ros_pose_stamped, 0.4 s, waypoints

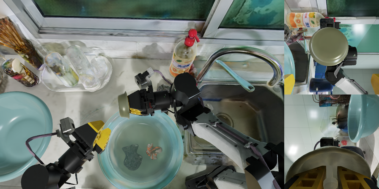R 314 3 248, 16 99 -1, -1 -1 -100, 13. L 263 79 256, 50 -87 -1, 1 0 100, 92. Camera 140 3 768, 34 -11 -93, -31 -95 0
right_pose: {position: {x: 0.3143, y: 0.0034, z: 0.2483}, orientation: {x: -0.709, y: 0.061, z: -0.054, w: 0.700}}
right_gripper: {position: 0.0128}
left_pose: {position: {x: 0.2634, y: 0.0785, z: 0.2560}, orientation: {x: 0.684, y: 0.187, z: 0.178, w: 0.682}}
left_gripper: {position: 0.0920}

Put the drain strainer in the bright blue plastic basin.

right_pose: {position: {x: 0.3110, y: 0.0074, z: 0.2509}, orientation: {x: -0.707, y: 0.058, z: -0.047, w: 0.703}}
right_gripper: {position: 0.0068}
left_gripper: {position: 0.0923}
